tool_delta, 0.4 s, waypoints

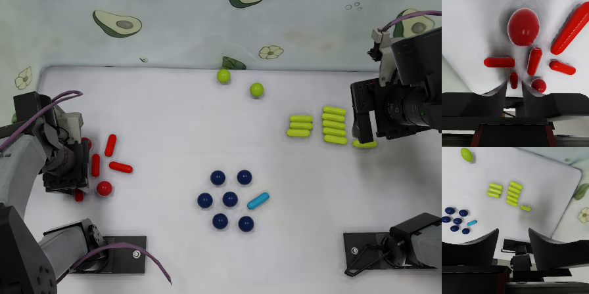R 281 640 265, -10 90 42, 98 0 22, 72. L -305 800 188, -1 100 7, 99 0 10, 35. Camera 819, 0 94 33, 100 0 0

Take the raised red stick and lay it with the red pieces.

R499500502501499500501 L502500480500500500502
